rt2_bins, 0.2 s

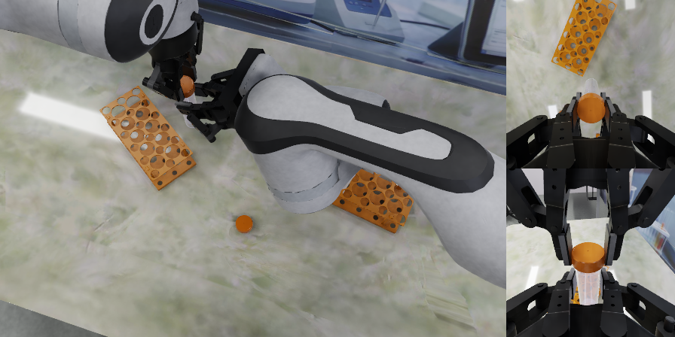R 501 163 238, 12 89 -44, 99 -14 0, 27. L 503 173 280, -1 -1 -100, 99 -13 0, 32. Camera 172 -50 872, 36 12 -93, 31 -95 0

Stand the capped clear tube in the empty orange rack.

0 128 128 128 128 128 128 254 128 128 125 128 128 128 255
